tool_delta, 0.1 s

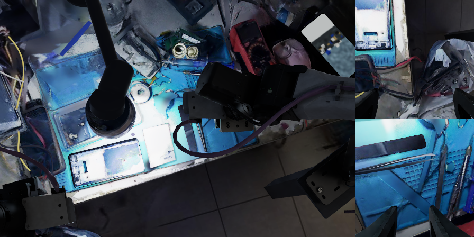R 90 783 211, -24 95 18, -6 -20 98, 31. L -252 740 -5, 23 97 6, 22 1 -98, 71. Camera 875, 0 97 23, 100 0 0

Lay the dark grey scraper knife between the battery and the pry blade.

R493526495508520509501 L500500500500500500499
